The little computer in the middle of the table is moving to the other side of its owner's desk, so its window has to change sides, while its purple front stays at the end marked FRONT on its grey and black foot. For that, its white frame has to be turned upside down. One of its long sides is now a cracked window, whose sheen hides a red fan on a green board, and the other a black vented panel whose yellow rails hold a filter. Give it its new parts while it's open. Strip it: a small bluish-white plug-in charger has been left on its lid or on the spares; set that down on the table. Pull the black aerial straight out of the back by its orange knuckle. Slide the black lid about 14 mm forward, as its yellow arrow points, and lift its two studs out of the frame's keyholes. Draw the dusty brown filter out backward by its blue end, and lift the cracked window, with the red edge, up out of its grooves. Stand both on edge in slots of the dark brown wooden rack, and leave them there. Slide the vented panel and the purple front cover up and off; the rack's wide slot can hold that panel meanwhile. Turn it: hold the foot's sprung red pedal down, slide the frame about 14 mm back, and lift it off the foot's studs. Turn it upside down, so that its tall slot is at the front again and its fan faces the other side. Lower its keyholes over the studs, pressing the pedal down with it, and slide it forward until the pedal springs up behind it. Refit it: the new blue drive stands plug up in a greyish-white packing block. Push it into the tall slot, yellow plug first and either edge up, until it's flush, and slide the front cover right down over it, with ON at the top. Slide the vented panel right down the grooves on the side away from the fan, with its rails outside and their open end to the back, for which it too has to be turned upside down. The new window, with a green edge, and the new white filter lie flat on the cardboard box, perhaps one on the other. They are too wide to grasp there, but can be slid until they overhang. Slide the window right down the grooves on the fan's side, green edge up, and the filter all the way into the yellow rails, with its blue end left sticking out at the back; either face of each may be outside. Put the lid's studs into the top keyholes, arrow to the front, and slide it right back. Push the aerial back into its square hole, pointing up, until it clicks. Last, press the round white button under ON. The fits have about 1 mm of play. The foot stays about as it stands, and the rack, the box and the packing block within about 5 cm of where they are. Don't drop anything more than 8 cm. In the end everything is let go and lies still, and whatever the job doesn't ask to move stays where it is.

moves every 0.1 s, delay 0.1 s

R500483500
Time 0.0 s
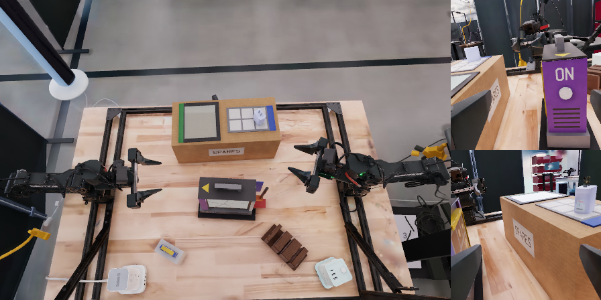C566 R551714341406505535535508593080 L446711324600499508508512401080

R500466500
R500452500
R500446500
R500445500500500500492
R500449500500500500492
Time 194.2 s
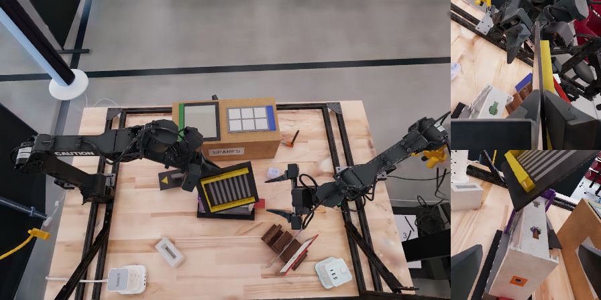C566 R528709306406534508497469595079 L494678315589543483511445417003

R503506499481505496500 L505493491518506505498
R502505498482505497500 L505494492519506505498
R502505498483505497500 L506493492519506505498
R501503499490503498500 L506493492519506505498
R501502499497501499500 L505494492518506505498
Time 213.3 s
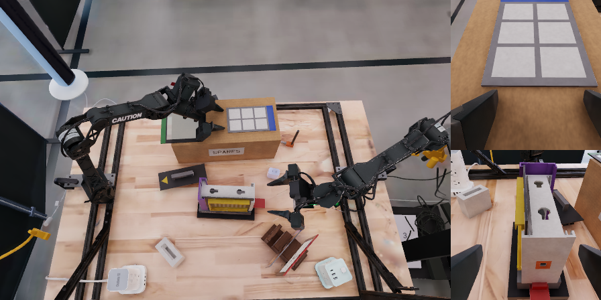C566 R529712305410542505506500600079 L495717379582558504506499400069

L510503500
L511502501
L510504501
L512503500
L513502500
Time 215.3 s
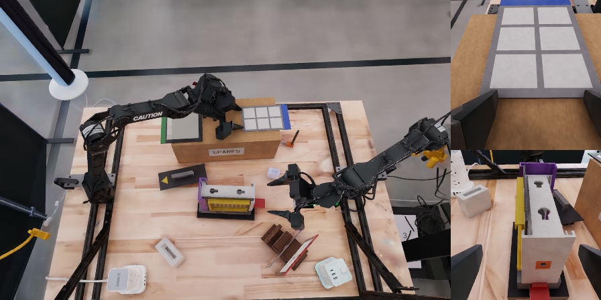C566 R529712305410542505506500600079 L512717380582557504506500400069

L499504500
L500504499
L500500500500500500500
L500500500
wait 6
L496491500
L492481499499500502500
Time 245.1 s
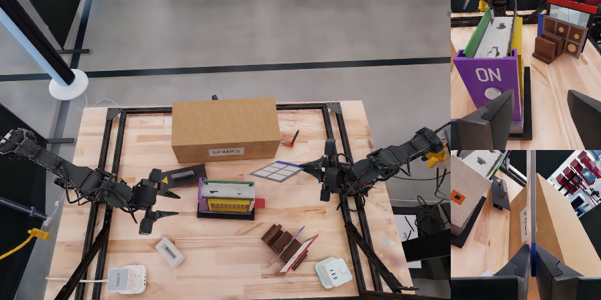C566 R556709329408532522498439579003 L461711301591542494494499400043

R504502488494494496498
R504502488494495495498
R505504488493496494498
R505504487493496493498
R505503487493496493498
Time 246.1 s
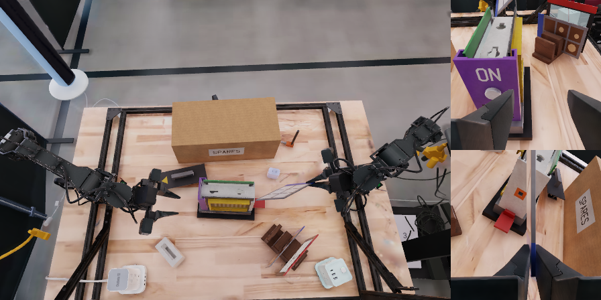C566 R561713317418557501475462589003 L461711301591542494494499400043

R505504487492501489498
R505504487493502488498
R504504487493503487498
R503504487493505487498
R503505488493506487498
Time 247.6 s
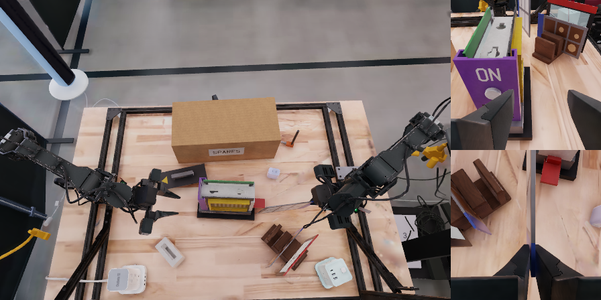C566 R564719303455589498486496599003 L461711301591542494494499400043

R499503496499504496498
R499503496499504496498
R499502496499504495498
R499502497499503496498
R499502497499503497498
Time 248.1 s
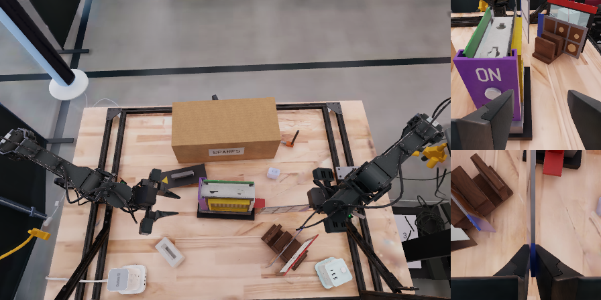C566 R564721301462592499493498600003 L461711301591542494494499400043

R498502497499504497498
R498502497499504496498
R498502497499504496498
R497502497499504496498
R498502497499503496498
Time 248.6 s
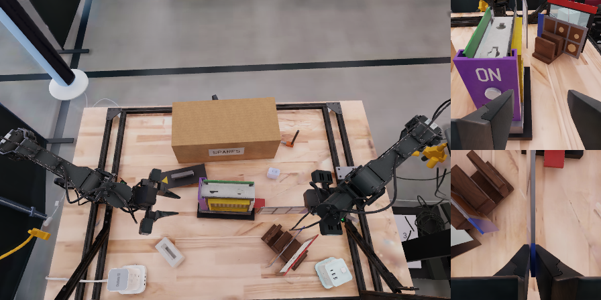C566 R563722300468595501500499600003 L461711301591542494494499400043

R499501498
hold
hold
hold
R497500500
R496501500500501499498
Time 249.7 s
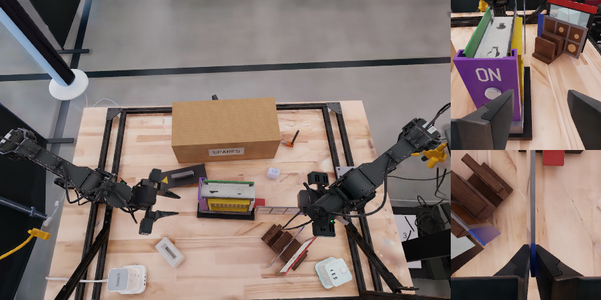C566 R561723299473596501504500600003 L461711301591542494494499400043

R496500501
R495500501
R495500501
R496500502
R496500501
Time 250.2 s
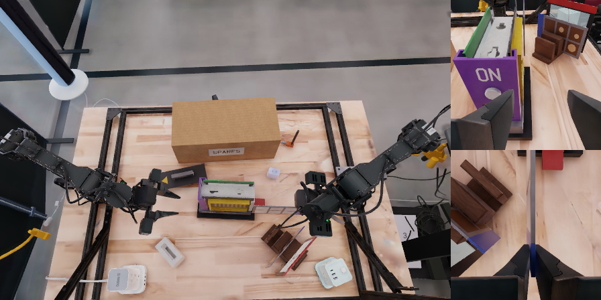C566 R559723300473596501505500600003 L461711301591542494494499400043

R498500501
hold
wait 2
R499500501
R497500503
R497500502
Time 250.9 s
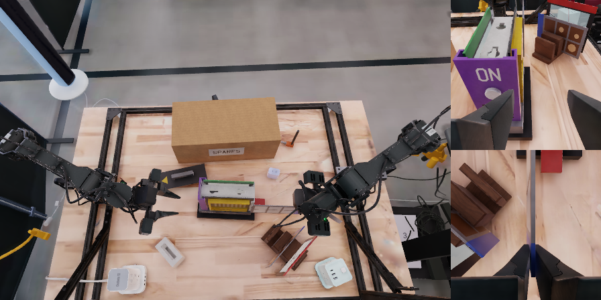C566 R558723300473596501505500600003 L461711301591542494494499400043

R497500502
R497500502
R497501502
R497500501
R496500500
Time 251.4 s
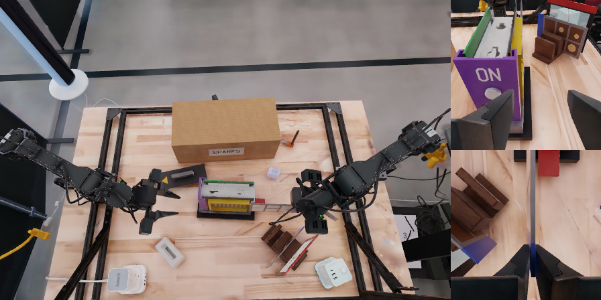C566 R556723301473596501505500600003 L461711301591542494494499400043

R496500500
R496500500
R496500500
R496500500
hold
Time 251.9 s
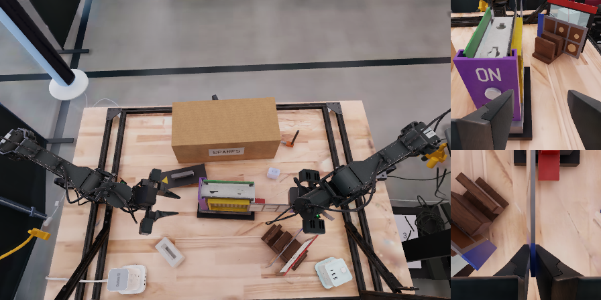C566 R554723301473596501505500600003 L461711301591542494494499400043

hold
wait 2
R494499501501500501498
R489500501
R485499502
R485499501
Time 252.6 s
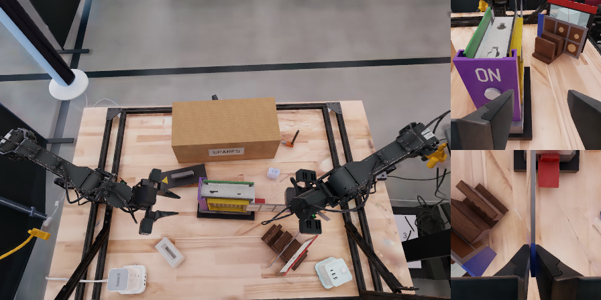C566 R551723301472596502505499600003 L461711301591542494494499400043

R485499501
R485500501
R485500502500500499498
R485500502
R485499501
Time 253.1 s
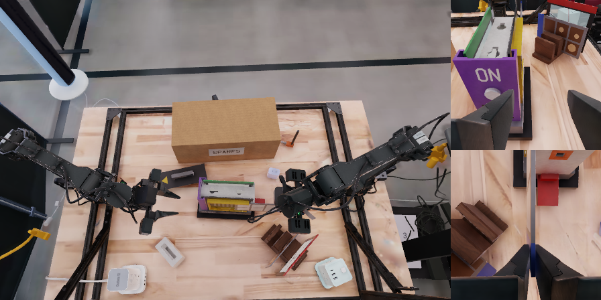C566 R544723302473596502505499600003 L461711301591542494494499400043

R485499501
R485500501
R485500501
R486499501501501500498
R488499502
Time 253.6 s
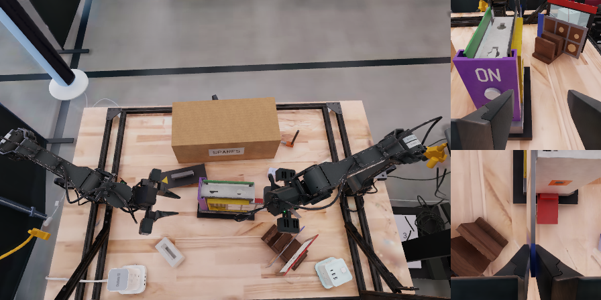C566 R536723302473596502505499600003 L461711301591542494494499400043

R491500501
R492500501
R491499501500499500498
R490499501
R491500500499500499498
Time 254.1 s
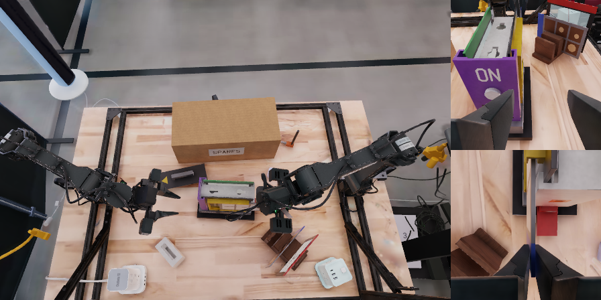C566 R531723303473596503505499600003 L461711301591542494494499400043

R493500501
R494500501
R495500500
R495500500
R495500501
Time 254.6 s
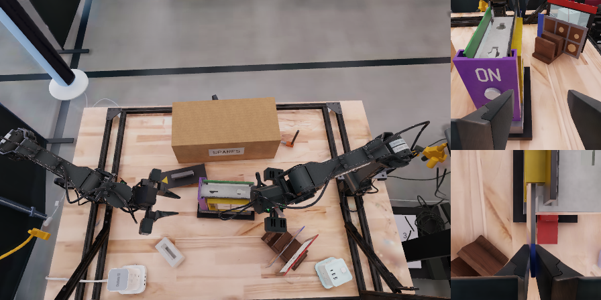C566 R528723303474597502505499600003 L461711301591542494494499400043

R495500501
R495500501
R495500500
R495500500500500499498
R495499500
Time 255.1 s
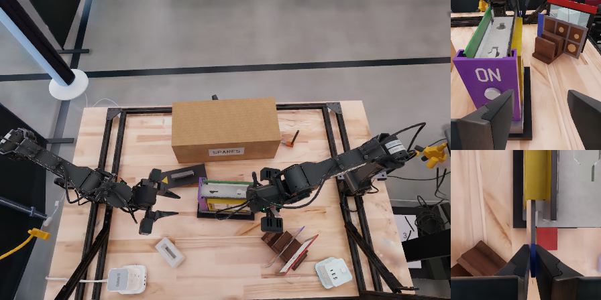C566 R525723303474597502505499600003 L461711301591542494494499400043

R496500501
R496500500
R495500501
R496500501
hold
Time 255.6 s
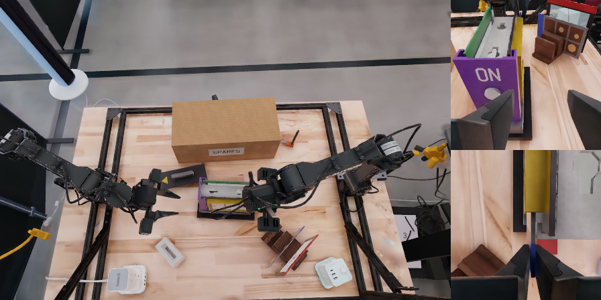C566 R523723303475597502505499600003 L461711301591542494494499400043

hold
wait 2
R500501500500499500522 L498503505500499501500
R500501500500500500522 L497507510501497501500
R500500500500500500517 L496510511500497502500
L496511511500498502500
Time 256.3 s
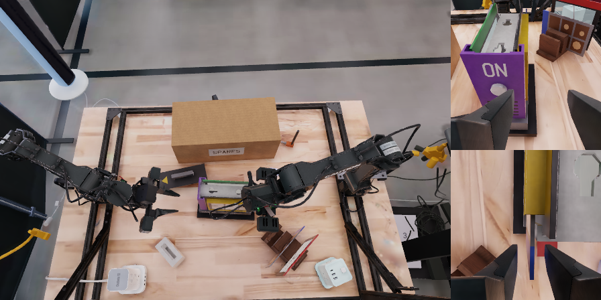C566 R523723303475597502504499600022 L461712303590543496496500400043

L496510511500498502500
L496509509
R501494500 L497508509500498501500
R501488500 L497509510500497502500
R501485499 L496510511500497502500
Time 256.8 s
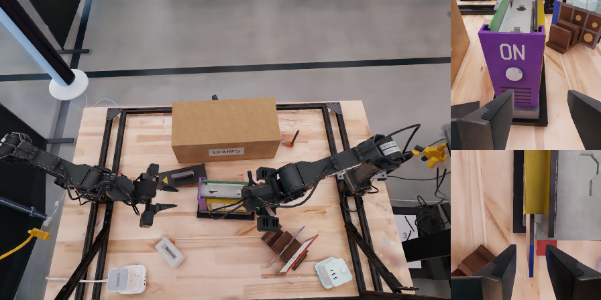C566 R523722303475597502505499600023 L459717308589545499500499400043

R502486499 L496509510
R503487500 L497509510500498501500
R504487502 L496509510500498502500
R507489504500500501520 L496509510500498502500
R509492505501500502520 L496509510500498502500
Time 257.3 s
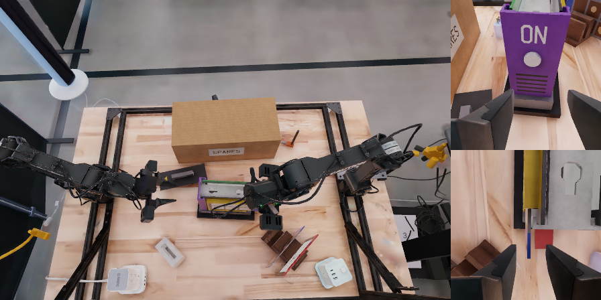C566 R524715303475597502504499600027 L456721313588548503505499400043

R511497507501501502512 L496510510500498502500
R511501508501501502500 L496510511500497502500
R512503509500501502500 L496510511501497502500
R511502508500500502500 L497509509
R510503508501500503500 L497509510500498501500
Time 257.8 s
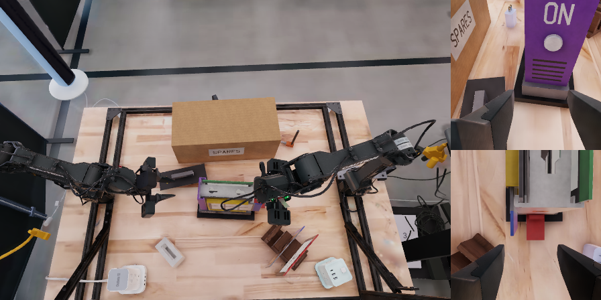C566 R530715308471596503506499600043 L454726319586550508510499400043

R510503508501501503500 L496510511500498502500
R510504510501501503500 L496510511500498502500
R510504510501501503500 L496510511500498502500
R510504510501500504500 L496510511500497502500
R511505509501500503500 L496510511500497502500
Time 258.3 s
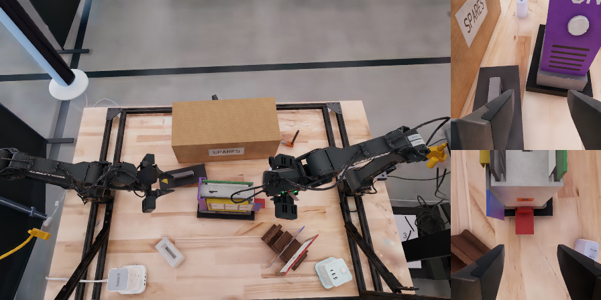C566 R535716312467594504507498600043 L452730324584553510513499401043

R511505509501501503500 L496511511500498502500
R508503507 L497508509
R508503508500501503500 L497507508500498501500
R508504509500501503500 L496509509500498502500
R509505510501500504500 L496510511500497502500
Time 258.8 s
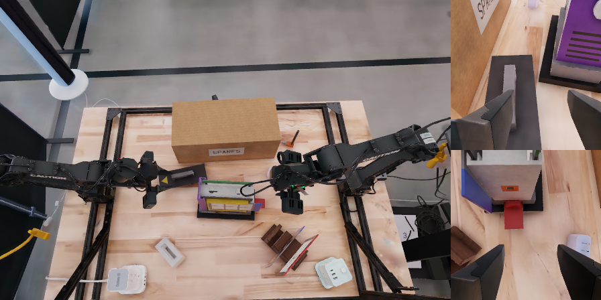C566 R539718316462592506509498600043 L450734329583555514517499401043

R510505510501500504500 L496510511500498502500
R510505510501501503500 L496510511501498502500
R510504510501501503500 L496510512501498502500
R510504509501501504500 L496510511500498502500
R507504507501501503500 L497507508
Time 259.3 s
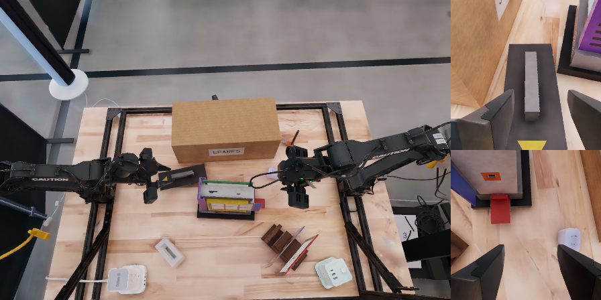C566 R544721321457590507510497599043 L448738334581556517521500402043

R507504508500501503500 L498504503
R508505510500500503500 L499502500
R509506510501500504500
R509505509501501504500
R509505510501501504500
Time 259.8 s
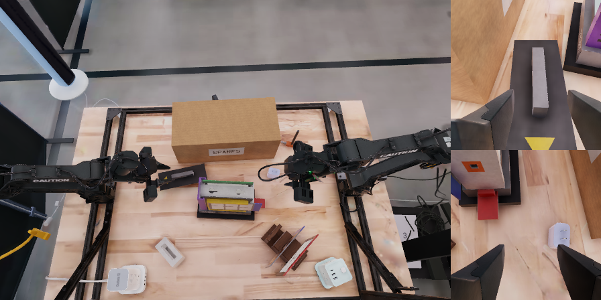C566 R548723326452587508512497599043 L447739336580557518522499402043

R509505510501501503500
R509505509501500503500
R507504507501500503500
R507505508501501503500
R508506509501501503500
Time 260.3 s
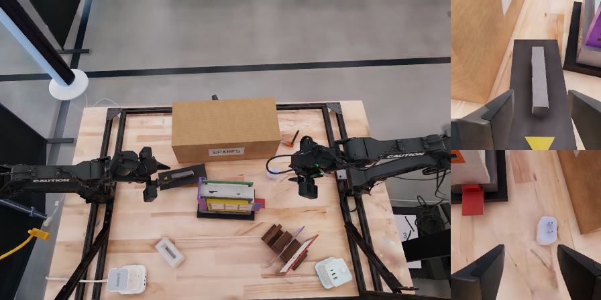C566 R552725330447584510514497599043 L447739336580557518522499402043

R509506511501501504500
R509506510500501504500
R509506510500501504500
R508506510501501504500
R508506510501500504500
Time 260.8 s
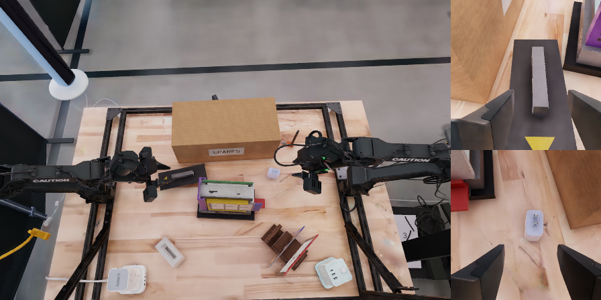C566 R556728336442580512516497599043 L447739336580557518522499402043

R506504507
R506504507501501503500
R507506508501501503500
R508508511501501503500
R508506510501500504500
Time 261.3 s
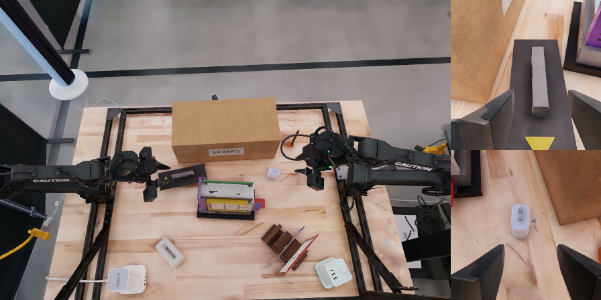C566 R559731340438577514518497598043 L447739336580557518522499402043

R508507510501500504500
R508507510501501504500
R508507510501501504500
R505504507
R505505508500500503500
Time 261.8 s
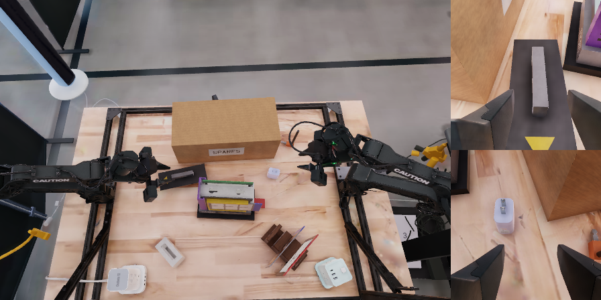C566 R563734345433572515520498598043 L447739336580557518522499402043

R506506509501500503500
R507508511501501504500
R506507510501501504500
R506507511501501504500
R506507510501500503500
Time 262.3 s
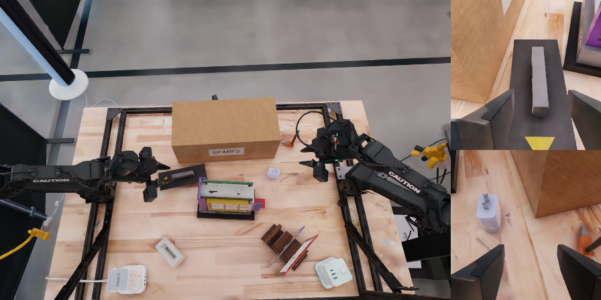C566 R566738351428567517522498598043 L447739336580557518522499402043

R507507511501500503500
R505505508501500503500
R504506508500501503500
R504507510501501503500
R505508512501501504500
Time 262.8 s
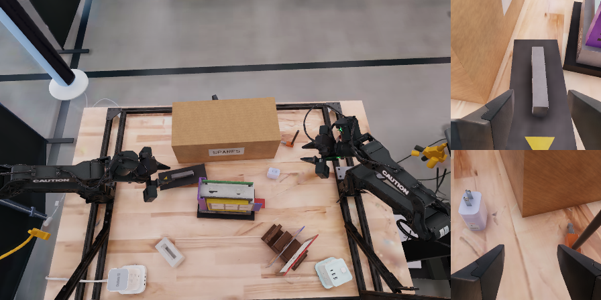C566 R568740355425563519523498597043 L447739336580557518522499402043

R505507511501500504500
R506508511501501504500
R504507509
R503507508501500502500
R503506509501500502500
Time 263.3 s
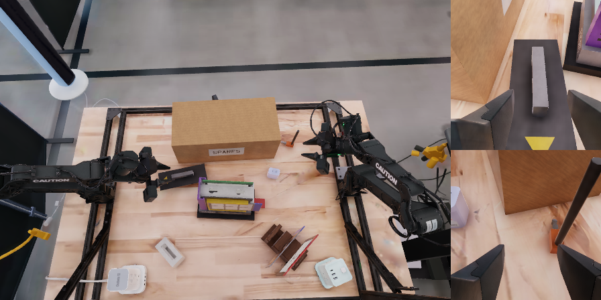C566 R570744361421558522525498597043 L447739336580557518522499402043

R503507509501501503500
R502506508
R502506507500500502500
R501505506
R500505506
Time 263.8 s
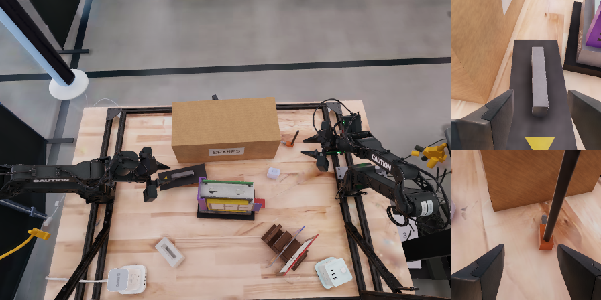C566 R572747365420555522526499597043 L447739336580557518522499402043

R500505505501500501500
R500504505
R500504505
R500503504500500501500
R500502504
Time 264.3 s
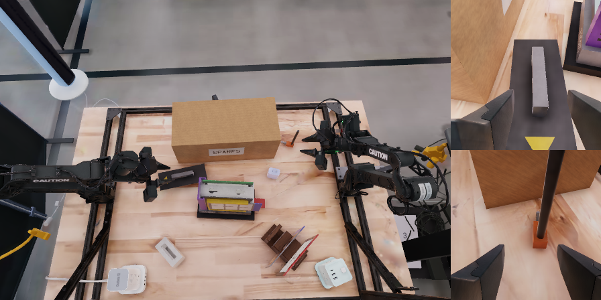C566 R571749367419554522526499597043 L447739336580557518522499402043

R500502504
R500503504500500501500
R500503504
R500503503
R500503503501500501500
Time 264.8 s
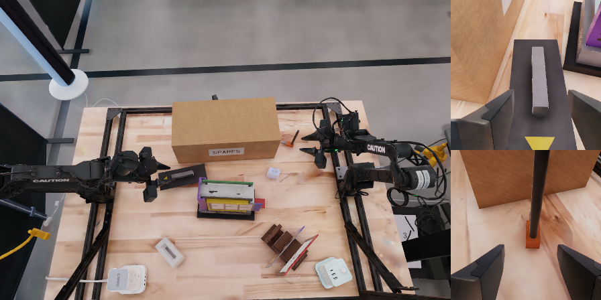C566 R572751369418553523526500596043 L447739336580557518522499402043

R501503503
R500503503
R500503503
R500502503
R500501502
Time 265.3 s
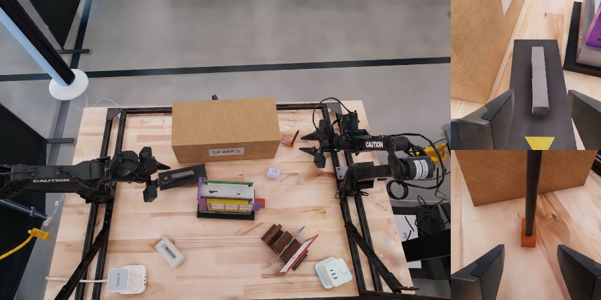C566 R572752371418552523527500596043 L447739336580557518522499402043

hold
hold
hold
hold
R495503501500501501500 L505502501
R490506502500502502500 L510505501
